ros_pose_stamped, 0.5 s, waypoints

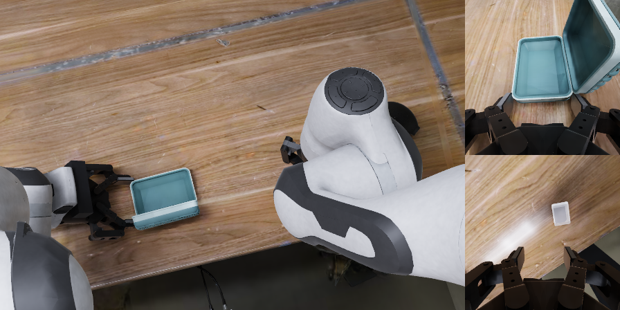R 386 -189 117, -2 0 -100, -61 -79 1, 52. L 441 142 20, 0 -74 -67, -100 0 0, 73. Camera 158 14 1020, 31 -8 -95, -24 -97 0
right_pose: {position: {x: 0.3857, y: -0.1890, z: 0.1166}, orientation: {x: 0.947, y: -0.322, z: -0.007, w: 0.004}}
right_gripper: {position: 0.0518}
left_pose: {position: {x: 0.4409, y: 0.1421, z: 0.0195}, orientation: {x: 0.647, y: -0.647, z: 0.285, w: 0.285}}
left_gripper: {position: 0.0732}

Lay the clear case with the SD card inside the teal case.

right_pose: {position: {x: 0.3963, y: -0.2404, z: 0.0714}, orientation: {x: 0.971, y: -0.241, z: -0.001, w: 0.001}}
right_gripper: {position: 0.0520}
left_pose: {position: {x: 0.4410, y: 0.1422, z: 0.0196}, orientation: {x: 0.647, y: -0.647, z: 0.286, w: 0.285}}
left_gripper: {position: 0.0330}
